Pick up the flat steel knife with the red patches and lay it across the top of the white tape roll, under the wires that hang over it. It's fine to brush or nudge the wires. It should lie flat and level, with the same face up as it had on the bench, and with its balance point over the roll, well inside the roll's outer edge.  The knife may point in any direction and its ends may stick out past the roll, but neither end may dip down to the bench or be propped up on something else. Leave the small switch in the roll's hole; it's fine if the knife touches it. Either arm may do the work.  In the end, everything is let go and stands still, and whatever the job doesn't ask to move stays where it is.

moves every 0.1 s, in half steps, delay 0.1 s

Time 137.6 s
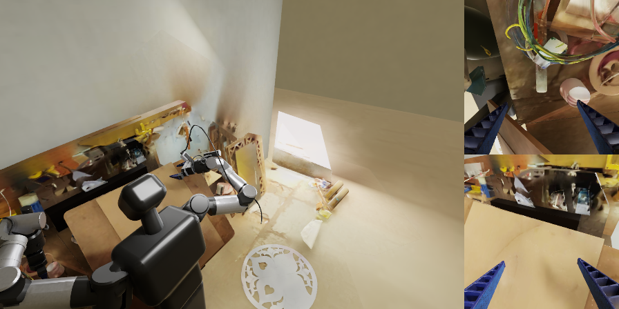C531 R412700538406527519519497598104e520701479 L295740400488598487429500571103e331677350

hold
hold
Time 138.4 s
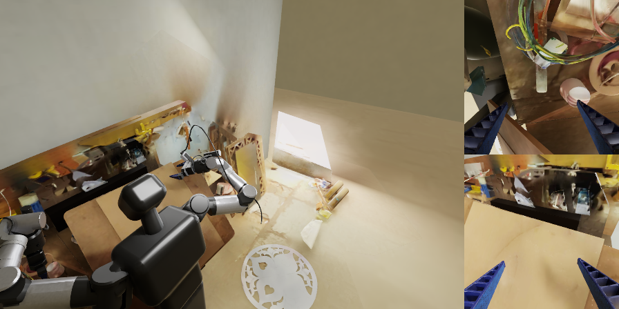C531 R412700538406527519519497598104e520701479 L295740400488598487429500571103e331676350

done
